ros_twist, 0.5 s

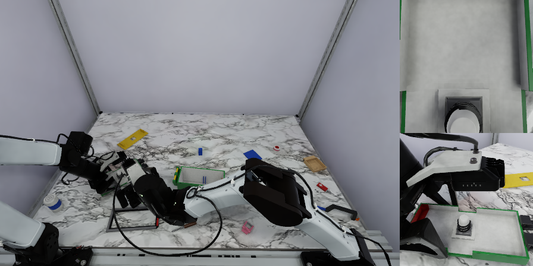R 225 228 96, 66 71 -24, 73 -68 -1, 95. L 276 324 23, 31 -39 -87, -79 -62 0, 84. Camera -175 -1 643, 76 0 -65, 1 -100 1

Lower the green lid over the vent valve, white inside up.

right_twist: {linear: {x: 0.000, y: 0.000, z: 0.000}, angular: {x: 0.00, y: 0.00, z: 0.00}}
right_gripper: {position: 0.095}
left_twist: {linear: {x: 0.000, y: 0.000, z: 0.000}, angular: {x: 0.00, y: 0.00, z: 0.01}}
left_gripper: {position: 0.095}
